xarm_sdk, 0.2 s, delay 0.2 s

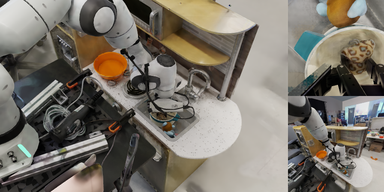R 578 -49 26, 0 0 -100, -79 61 0, 35. Camera 7 -624 1136, 40 49 -77, 78 -63 0
arm.set_servo_cartesian([577.7, -49.1, 26.0, 179.8, 0.0, -127.9])
arm.set_gripper_position(337)

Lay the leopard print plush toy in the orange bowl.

arm.set_servo_cartesian([574.4, -49.4, 70.0, 179.9, -0.1, -128.1])
arm.set_gripper_position(2)
